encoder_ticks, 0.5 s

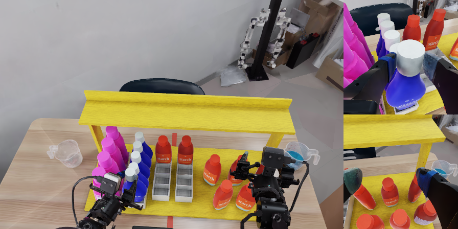R joints -20 34 15 134 32 -22 -31, 319 -247 318, 95 -11 -30, -12 -99 1, 67. L joints 22 -10 -4 114 -9 -20 6, 292 121 223, 92 -34 -19, -35 -94 1, 32. Camera -79 -25 940, 65 4 -76, 5 -100 0
1818,2436,2216,3574,2412,1801,1690,67,2303,1929,2005,3340,1946,1818,2112,32

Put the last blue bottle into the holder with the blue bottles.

1818,2436,2216,3574,2412,1801,1690,67,2301,1932,2019,3284,1977,1826,2045,0
